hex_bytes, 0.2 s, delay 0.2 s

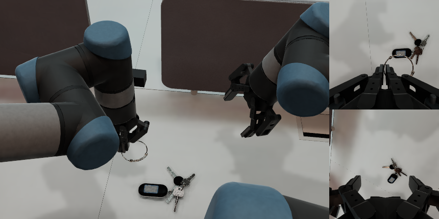R 156 635 571, -37 92 13, 32 25 -91, 85. L -94 689 536, 0 100 0, 99 0 -17, 5. Camera 868, 0 73 68, 100 0 0

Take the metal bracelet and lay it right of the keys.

62D8369E2859645990003800800800800800800FFF
